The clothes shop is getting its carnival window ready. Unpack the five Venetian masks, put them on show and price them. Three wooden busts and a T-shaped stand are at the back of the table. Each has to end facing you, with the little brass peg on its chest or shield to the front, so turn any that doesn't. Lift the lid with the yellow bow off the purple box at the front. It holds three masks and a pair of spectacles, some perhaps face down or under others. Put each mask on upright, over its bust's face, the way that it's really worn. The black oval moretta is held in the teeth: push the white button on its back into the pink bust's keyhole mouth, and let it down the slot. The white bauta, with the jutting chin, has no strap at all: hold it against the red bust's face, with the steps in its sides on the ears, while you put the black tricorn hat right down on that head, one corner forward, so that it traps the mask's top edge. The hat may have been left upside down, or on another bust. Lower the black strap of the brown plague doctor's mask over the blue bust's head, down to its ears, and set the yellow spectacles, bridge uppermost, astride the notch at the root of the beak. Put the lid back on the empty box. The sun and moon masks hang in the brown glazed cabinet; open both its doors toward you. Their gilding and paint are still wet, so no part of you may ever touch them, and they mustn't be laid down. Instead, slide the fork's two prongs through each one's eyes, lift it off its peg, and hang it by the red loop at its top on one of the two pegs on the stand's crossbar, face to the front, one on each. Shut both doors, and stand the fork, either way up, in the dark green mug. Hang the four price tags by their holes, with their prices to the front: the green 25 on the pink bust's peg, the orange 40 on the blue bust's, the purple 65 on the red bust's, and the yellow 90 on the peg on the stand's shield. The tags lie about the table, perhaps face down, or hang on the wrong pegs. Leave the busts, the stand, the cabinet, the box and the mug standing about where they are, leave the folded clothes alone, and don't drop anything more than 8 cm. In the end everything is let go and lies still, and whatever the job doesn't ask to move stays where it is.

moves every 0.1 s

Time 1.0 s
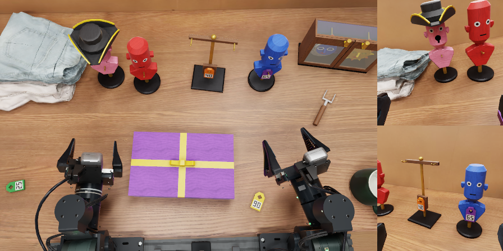C571 R556670304468498595595501532091 L447679304501511599598519497092

R500503515498503499500
R501506530496507498500
R502515531491508498500
R506522532490511498500
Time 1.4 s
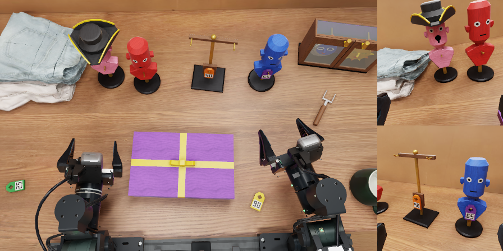C571 R555673311471503596596501529091 L447679304501511599598519497092

R507512534495512499500
R507517538493512499500
R507512531494510499500
R506507531497510500500
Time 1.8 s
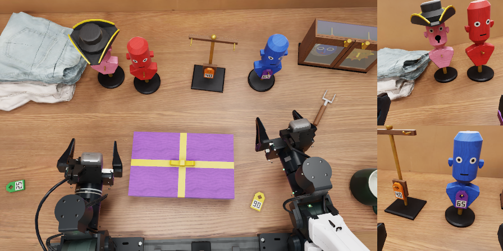C571 R557682321480513597598501520091 L447679304501511599598519497092

R505507533499510500500
R504513537497510500500
R504513528496509501500
R504510528498509501471
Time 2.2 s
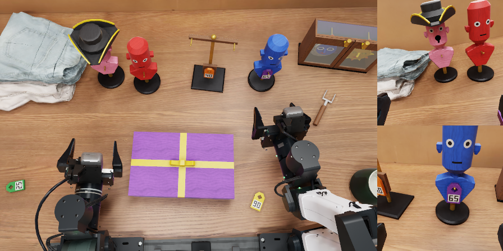C571 R558690330488520597599500512084 L447679304501511599598519497092

R504511532499509501471
R505516535498509501486
R506514532498508501500
R506508528500507501500
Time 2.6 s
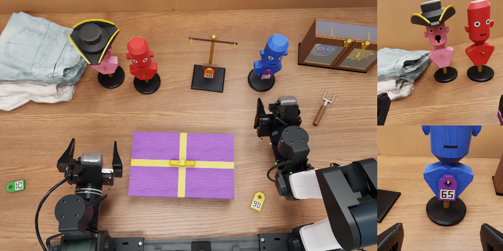C571 R559697338495526596600499505063 L447679304501511599598519497092

R505500521502505501500
R504499519502504501500
R502498519502503501500
R503499520501503501500
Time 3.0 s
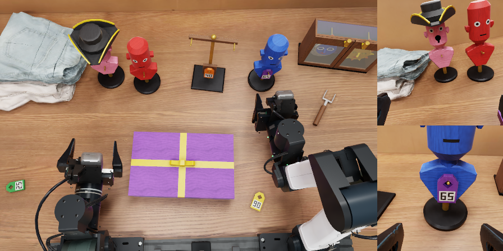C571 R559700343496527596600499504063 L447679304501511599598519497092

R504498518501502501500
R504499516
R503501514
R501502514
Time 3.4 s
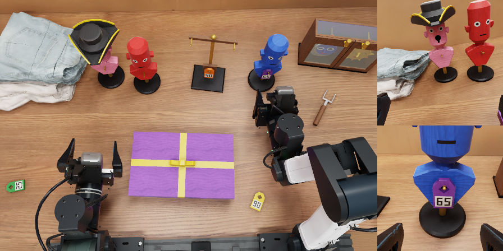C571 R560701346498527596600499502063 L447679304501511599598519497092

R501501514500501501500
R501498513
R501497510
R501498508
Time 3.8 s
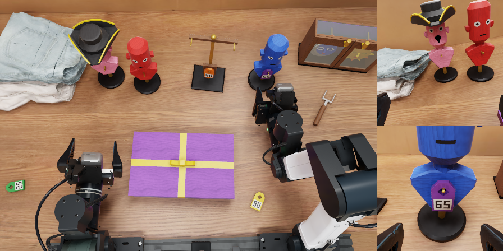C571 R561701348498528596600499502063 L447679304501511599598519497092

R501498507
R500497507
R500497507
R500498505
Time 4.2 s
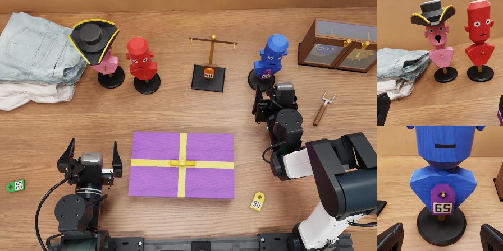C571 R561701349499527596600499502063 L447679304501511599598519497092

R500500503
hold
hold
hold
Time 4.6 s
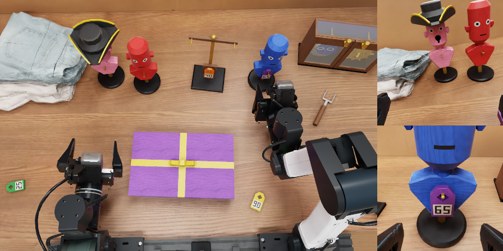C571 R561701349499527596600500501063 L447679304501511599598519497092

hold
R500501505
R500503511501500500500
R500504514
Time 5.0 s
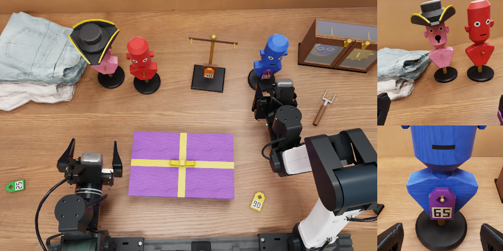C571 R561702352499528596600500501063 L447679304501511599598519497092

R500503515
R500498510
R499498510503500500500
R499500509
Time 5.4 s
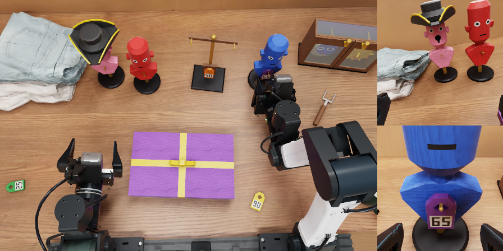C571 R561703355499527596600500501063 L447679304501511599598519497092

R499500510
R500497506
R500497506
R500499507
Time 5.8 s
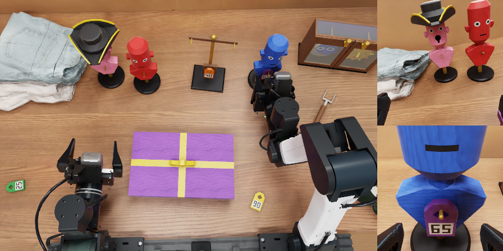C571 R561704358500526596600500500063 L447679304501511599598519497092

R499499509502499500500
R499499508
R499499505
R499497502
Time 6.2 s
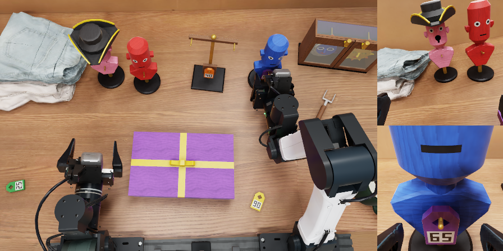C571 R561704360499526596600500501063 L447679304501511599598519497092

R499497501
R499497501
R499497501
R499497501
R499497501
R500498500
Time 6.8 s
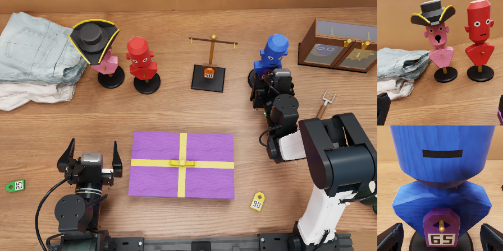C571 R561704360499525597600501501063 L447679304501511599598519497092

hold
R500499500501500499495
R500500500501500499495
R500501500500500499490
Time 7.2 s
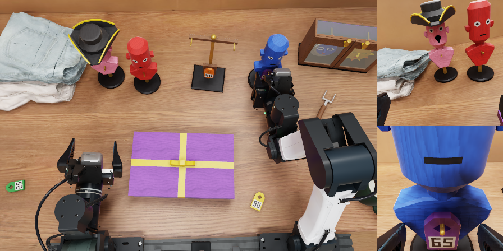C571 R561703360499524597600501501057 L447679304501511599598519497092

R500502499499500499490
R500500499500500499490
R500500499500500499490
R500501499500500500490
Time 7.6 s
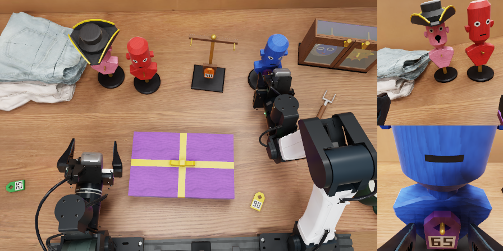C571 R561703360499524597600500501041 L447679304501511599598519497092

R500501499500500500490
R500501499500500500490
R500501499500500500490
R500501499500500500490
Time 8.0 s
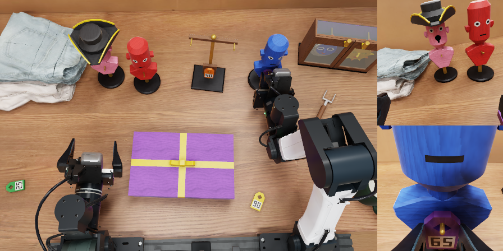C571 R561703360499524597600500501028 L447679304501511599598519497092

R500501499499500500490
R500501499499500500490
R500501499499500500495
R500501499499500500495
